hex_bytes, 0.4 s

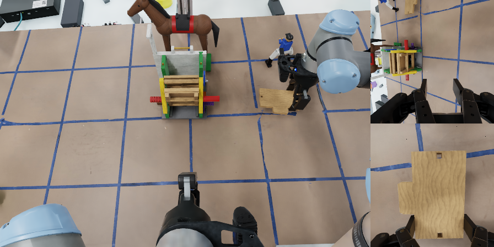R 325 737 405, -5 99 -12, 10 12 99, 76. L -12 480 67, 4 83 56, 3 56 -83, 45. Camera 791, -5 91 40, 100 5 0

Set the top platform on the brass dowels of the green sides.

D5C52F7D3AA69492609598008008008008008007C5
